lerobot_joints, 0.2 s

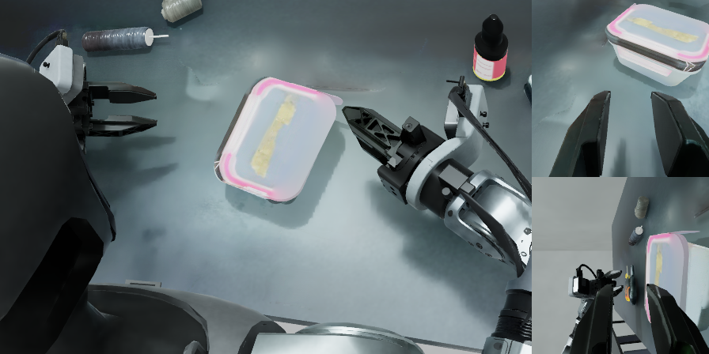R joints -13 -24 -18 3 110 68 0, 267 -101 119, 61 78 -16, -8 -14 -99, 22. L joints -38 57 -28 31 -40 -11 -74, 292 140 87, 19 -90 -39, -98 -21 2, 29. Camera -17 -195 715, 34 27 -90, 14 -96 -23
{"right_j1.pos": -12.8, "right_j2.pos": -24.1, "right_j3.pos": -18.2, "right_j4.pos": 2.6, "right_j5.pos": 109.5, "right_j6.pos": 67.9, "right_j7.pos": -0.2, "right_grip.pos": 27, "left_j1.pos": -37.6, "left_j2.pos": 56.7, "left_j3.pos": -28.4, "left_j4.pos": 31.0, "left_j5.pos": -40.0, "left_j6.pos": -11.0, "left_j7.pos": -73.9, "left_grip.pos": 35}

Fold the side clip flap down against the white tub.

{"right_j1.pos": -13.3, "right_j2.pos": -22.3, "right_j3.pos": -22.5, "right_j4.pos": 2.4, "right_j5.pos": 112.3, "right_j6.pos": 71.0, "right_j7.pos": -5.7, "right_grip.pos": 27, "left_j1.pos": -36.8, "left_j2.pos": 57.7, "left_j3.pos": -27.9, "left_j4.pos": 30.7, "left_j5.pos": -40.4, "left_j6.pos": -11.2, "left_j7.pos": -74.2, "left_grip.pos": 37}
